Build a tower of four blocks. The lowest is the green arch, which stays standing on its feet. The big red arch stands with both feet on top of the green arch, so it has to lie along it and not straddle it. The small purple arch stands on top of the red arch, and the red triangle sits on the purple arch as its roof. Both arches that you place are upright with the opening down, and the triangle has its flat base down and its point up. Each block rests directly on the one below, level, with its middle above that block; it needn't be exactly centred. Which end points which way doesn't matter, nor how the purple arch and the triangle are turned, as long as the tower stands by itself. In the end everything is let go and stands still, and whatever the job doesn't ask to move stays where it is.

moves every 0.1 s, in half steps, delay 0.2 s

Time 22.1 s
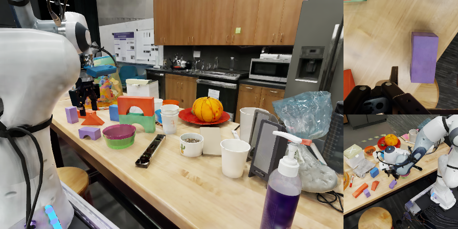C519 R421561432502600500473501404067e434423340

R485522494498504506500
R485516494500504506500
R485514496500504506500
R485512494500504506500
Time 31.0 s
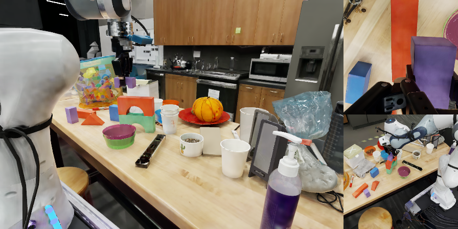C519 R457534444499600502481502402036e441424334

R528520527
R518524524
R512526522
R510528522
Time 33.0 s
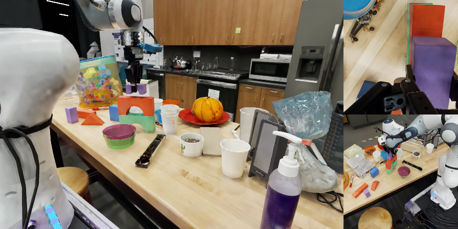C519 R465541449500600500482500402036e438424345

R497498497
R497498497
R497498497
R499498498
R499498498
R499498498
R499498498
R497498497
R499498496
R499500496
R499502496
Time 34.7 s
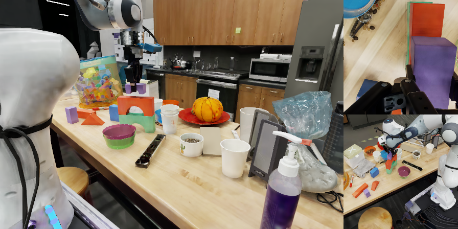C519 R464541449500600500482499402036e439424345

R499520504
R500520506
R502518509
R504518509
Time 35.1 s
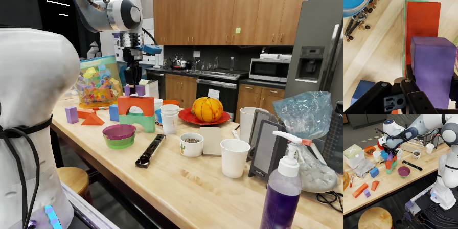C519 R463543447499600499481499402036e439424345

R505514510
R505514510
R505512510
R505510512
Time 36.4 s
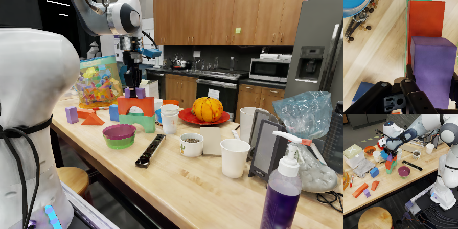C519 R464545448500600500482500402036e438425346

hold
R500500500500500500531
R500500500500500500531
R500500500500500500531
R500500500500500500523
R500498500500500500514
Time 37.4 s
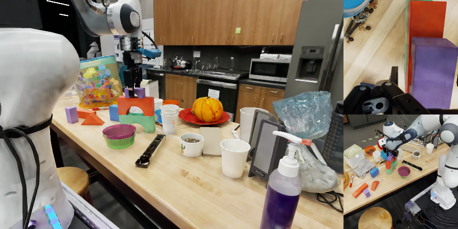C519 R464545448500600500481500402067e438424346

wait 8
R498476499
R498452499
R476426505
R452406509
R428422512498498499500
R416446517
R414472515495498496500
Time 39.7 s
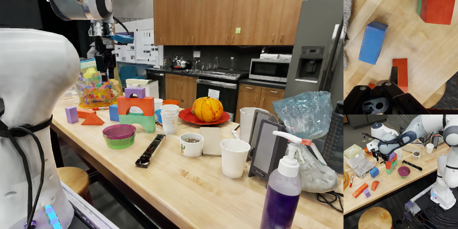C519 R431533459499600501490501401067e434424347

R420544539
R424556538499502498500
R429566537499502498500
R435572535499502498500
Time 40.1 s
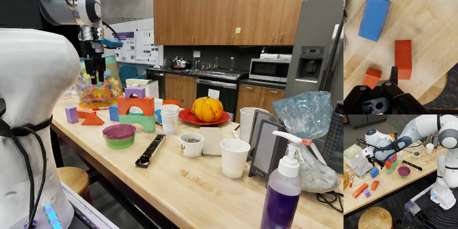C519 R419537463499600500492500400067e429426353

R449580531499502498500
R461580526
R471574521501502498500
R478564517
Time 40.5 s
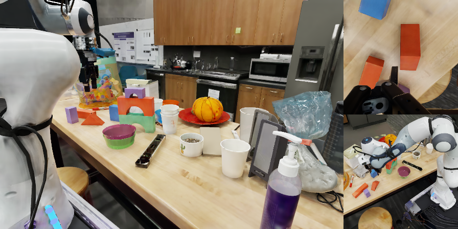C519 R410547467499600500494500400067e424428360

R484548512
R489538509
R491532508
R492530506
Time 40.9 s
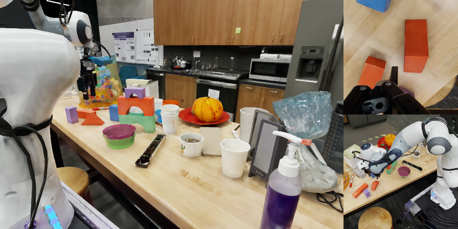C519 R408554468500600500494500400067e421431365

R492530506
R493532504
R493532504
R494532505
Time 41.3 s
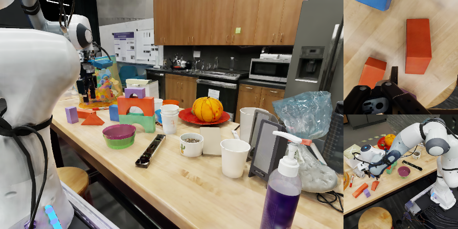C519 R408557469500600501494501400067e420432367

R495526503
R497520503
R497516503
R497512503
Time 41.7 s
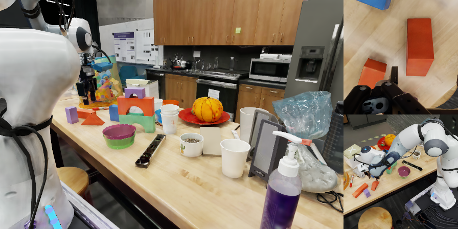C519 R407560469500600501493501400067e419432368

R497512503
R497512503
R498510501
R499508502
R501504502
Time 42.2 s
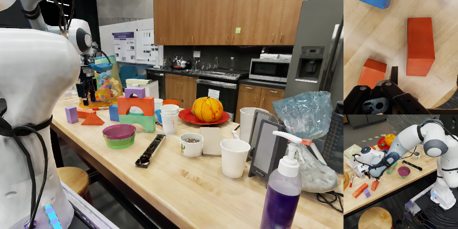C519 R407561469500600501493501400067e419433369

hold
hold
hold
hold
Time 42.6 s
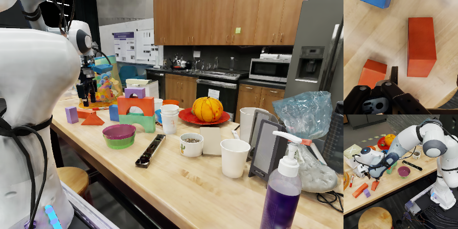C519 R407561469500600501493501400067e418433370

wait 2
R499526498
R499554498
R501554498
R501566496
R501564496
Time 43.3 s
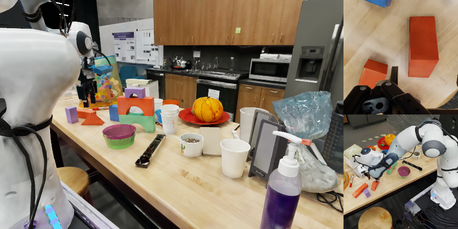C519 R406564470499600501493501400067e418434371

R501558496500498500500
R501552496
R503536497
R503530497
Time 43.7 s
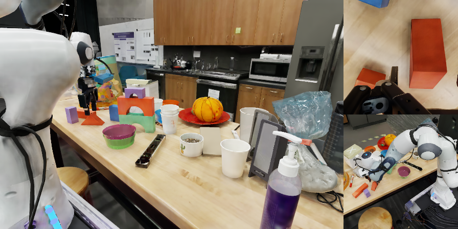C519 R406574469500600500494500400067e416438376

R501524496
R501522498
R501522498
R501522498
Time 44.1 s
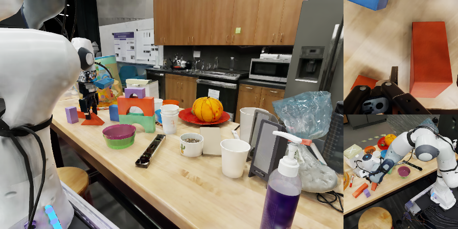C519 R406578469500600500494500400067e415440379

R501522498
R501518498
R501514498
R501508498
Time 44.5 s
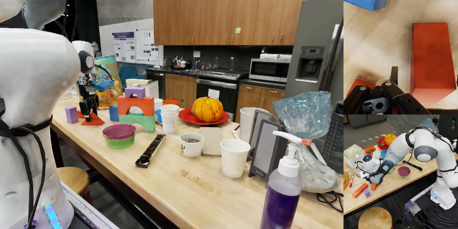C519 R406580469500600500494500400067e414441380

hold
hold
hold
R501502498500500500460
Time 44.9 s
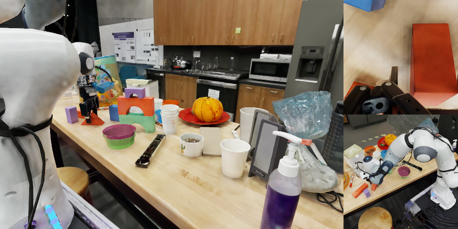C519 R406582469500600500494500400067e414441381

R501502498500500500460
R501502498500500500460
R501500498500500500460
R501500498500500500460
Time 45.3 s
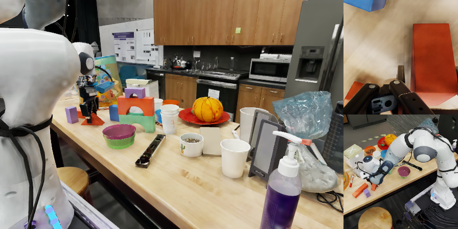C519 R406582469500600500494500400045e414441381

R501500498500500500464
R501500498500500500464
R501500498500500500464
hold
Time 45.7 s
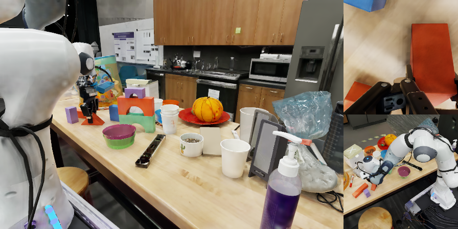C519 R406582469500600500494500400037e414441380

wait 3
R501476498
R501452498
R501412498
R501376496
R505346489
R508330486495502496490
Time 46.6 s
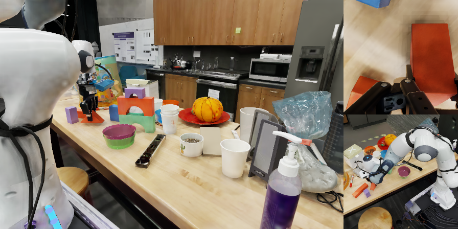C519 R406576471498600502494502400037e416438377

R513326483495506494490
R516328482495510494490
R539342474496510493490
R560352467496512493490
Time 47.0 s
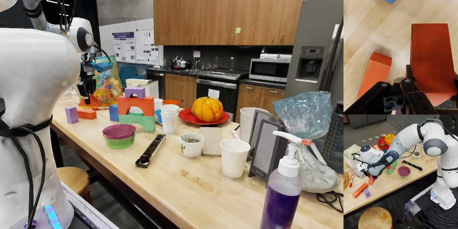C519 R406553471496600502494502400037e421431366

R580386461496512493490
R590412457494512492490
R595434455494510492490
R598456450494510492490
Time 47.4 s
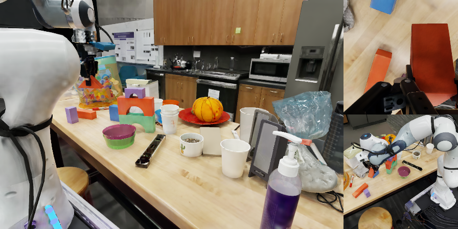C519 R414534468496600502491502400037e427427356

R601468448496508493490
R602474444496506493490
R602474442495504494490
R602472442495504494490
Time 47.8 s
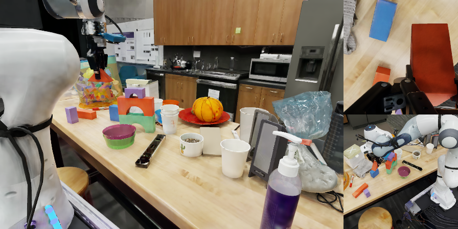C519 R425530465498600502487502401037e431425351

R600472444495504494490
R600472444495504494490
R600474444495504496490
R600476444497504497490
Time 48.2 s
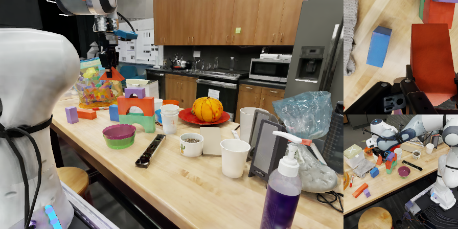C519 R440528460498600502484502401037e435424345

R574480455497502497490
R565488456495502494490
R558496459495500494490
R555500460495500494490
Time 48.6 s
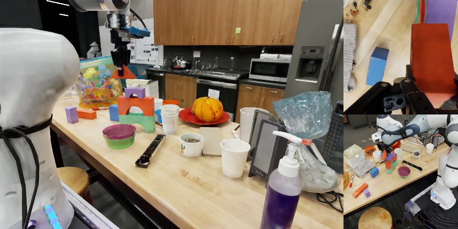C519 R452526455498600502482502402037e438424341

R554500464495500494490
R549498468495500494490
R539502474
R529504479
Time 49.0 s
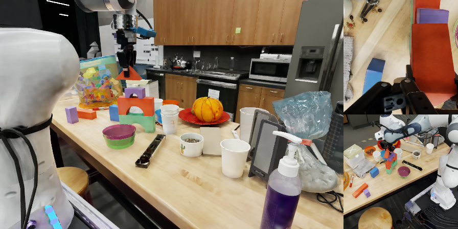C519 R459527451498600501482501402037e439424339

R522508481
R521510485
R522512488
R524514490
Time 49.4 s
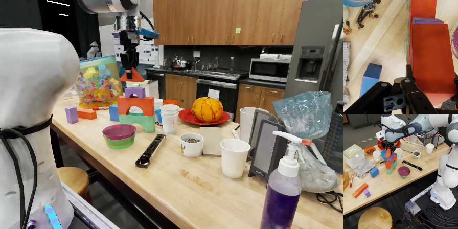C519 R461528450498600500482500402037e439424339

R523510492
R521506494
R520502495
R520500497
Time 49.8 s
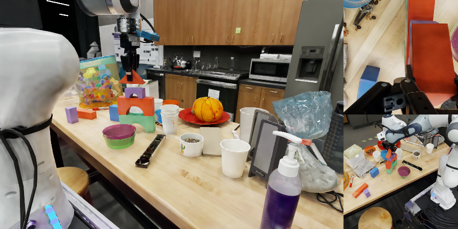C519 R461530449498600500482500402037e439424339

R520498497
R520498497
R515498498
R509498498
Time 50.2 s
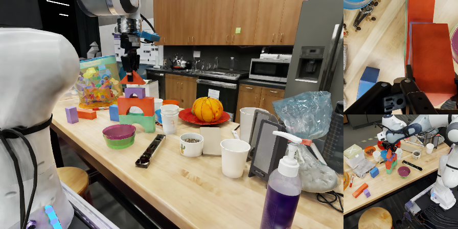C519 R463530448499600500482500402037e439424339

hold
hold
R498498501
R496498501
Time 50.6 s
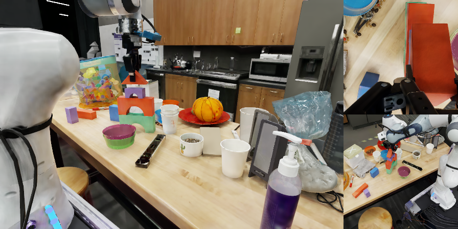C519 R464531448500600500483500402037e440424339

R498498501
R498498501
hold
hold
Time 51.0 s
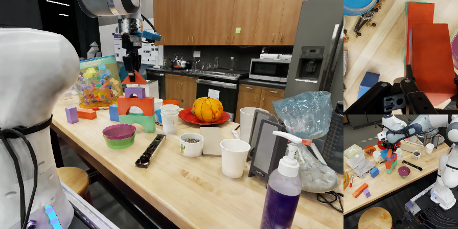C519 R464531448500600500482500402037e440424339

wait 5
R500504500
R500510500
R500514500
R500520500
R499526498
R499528498
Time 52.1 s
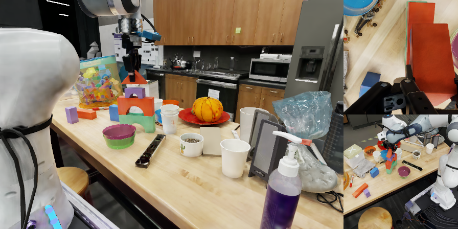C519 R464530449500600500482500402037e440424339

R499528498
R498524499
R498520499
R498518499
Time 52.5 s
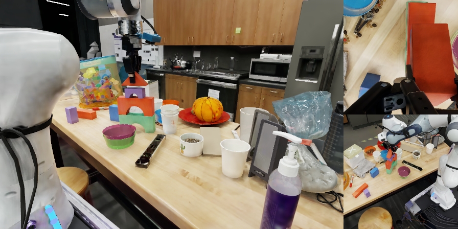C519 R464532448501600500482501402037e440424339

R499516498
R499514498
R499512498
R498508499
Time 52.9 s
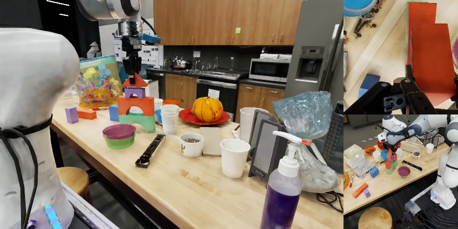C519 R464533448501600500482500402037e439424340

R499504502
R499502502
hold
hold
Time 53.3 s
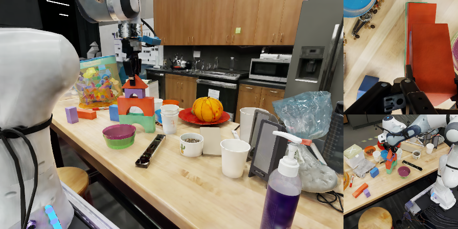C519 R464535448501600500482500402037e439424341

hold
R498498501501500502530
R498498501501500502530
R498498499501498502530
R500498500499498502523
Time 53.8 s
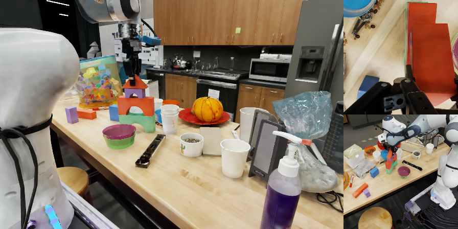C519 R464535448501600500481500402044e439424341

R501498498499498502514
R501498498500498500505
hold
hold
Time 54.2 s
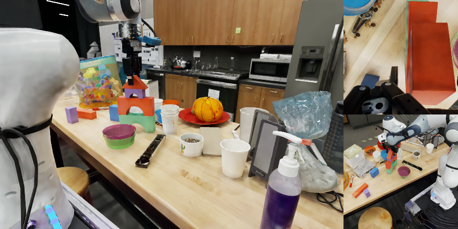C519 R464535448500600500482500402068e439424341

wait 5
R501474498
R501448498
R500406492
R499372483
R495358459
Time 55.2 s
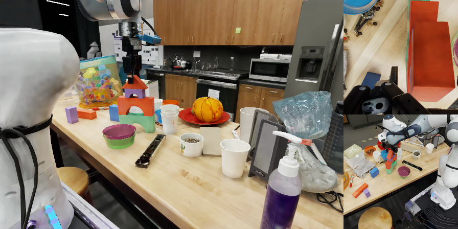C519 R464532449499600501482501402068e440424339

R493356438
R489386424497506497500
R489414418497506495500
R493452438497506495500
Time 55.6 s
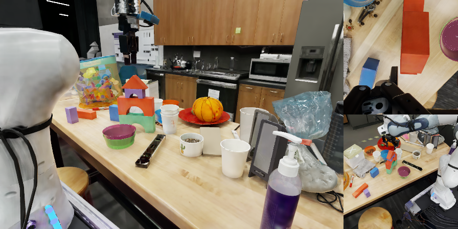C519 R461510444498600502485501401068e442424328

R498482458495506494500
R502502473495506494500
R504510485493506494500
R506510487494506492500
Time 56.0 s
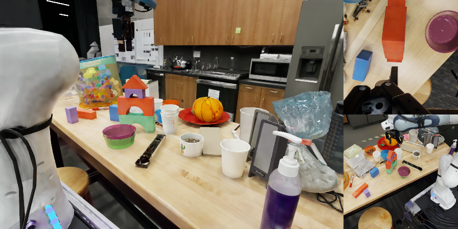C519 R460503438497600503485502401068e443425318

R505508489494508492500
R505506491495506494500
R504504495497504497500
R504502499
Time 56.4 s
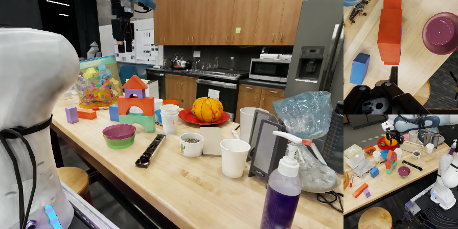C519 R460504436499600501483501402068e443425318

R504500501
hold
hold
hold
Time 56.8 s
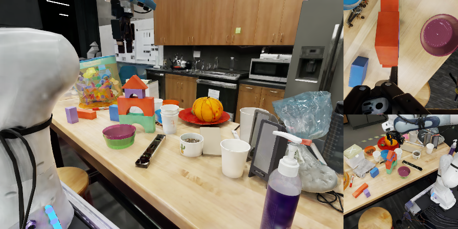C519 R461505436500600500481500402067e443425318

hold
hold
hold
hold
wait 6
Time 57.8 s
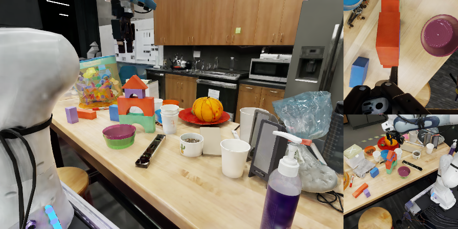C519 R461504436500600500481500402068e443425318

done
